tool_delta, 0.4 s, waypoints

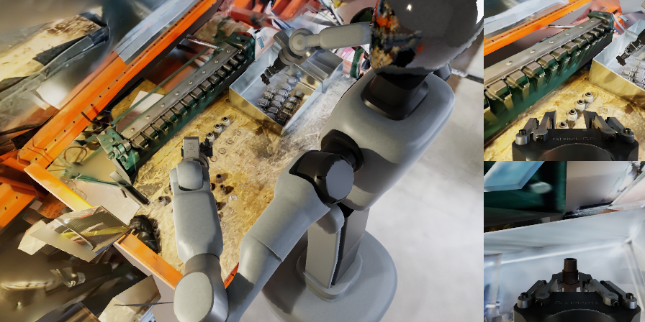R 96 1242 1154, -39 89 24, 70 12 70, 23. L -135 1037 705, -2 58 82, 100 0 2, 40. Camera 1277, 0 86 52, 100 0 0

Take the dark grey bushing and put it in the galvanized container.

R498504505500500500518 L500500500500500500501
